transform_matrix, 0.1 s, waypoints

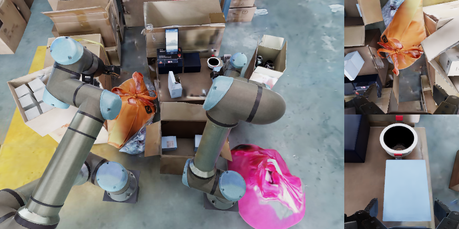R 669 -255 409, 42 6 -90, 14 -99 0, 88. L 374 307 732, 49 0 -87, 0 100 -1, 88. Camera -178 -3 1403, 49 2 -87, 7 -100 1
right matrix: 0.896 0.139 0.423 0.669 0.126 -0.990 0.060 -0.255 0.427 0.000 -0.904 0.409; gripper: 0.088
left matrix: -0.870 -0.003 0.492 0.374 -0.005 1.000 -0.003 0.307 -0.492 -0.005 -0.870 0.732; gripper: 0.088

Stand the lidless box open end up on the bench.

right matrix: 0.969 0.139 0.207 0.672 0.136 -0.990 0.028 -0.255 0.209 0.000 -0.978 0.417
